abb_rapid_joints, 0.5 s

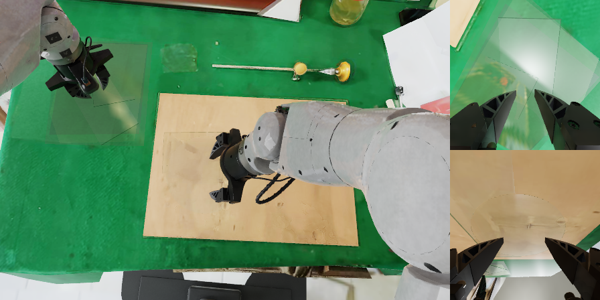R joints -148 90 104 -101 -81 15 -24, 370 8 38, -5 49 -87, -100 -8 0, 79. L joints -7 -63 45 -43 -17 -40 -60, 554 309 32, 0 0 -100, -64 77 0, 43. Camera 190 -35 750, 31 3 -95, 8 -100 0
T_ROB_R: MoveAbsJ [-147.6,90.0,103.7,-100.6,-80.7,15.1,-23.5], vmax, fine, tool0;
T_ROB_R: g_MoveTo 79.4;
T_ROB_L: MoveAbsJ [-6.6,-63.0,45.2,-43.2,-16.6,-39.8,-59.5], vmax, fine, tool0;
T_ROB_L: g_MoveTo 43.4;

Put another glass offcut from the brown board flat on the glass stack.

T_ROB_R: MoveAbsJ [-148.6,95.9,107.1,-98.1,-75.4,13.1,-22.9], vmax, fine, tool0;
T_ROB_R: g_MoveTo 80.2;
T_ROB_L: MoveAbsJ [-21.0,-54.3,45.9,-75.6,-10.7,-32.2,-59.2], vmax, fine, tool0;
T_ROB_L: g_MoveTo 44.5;
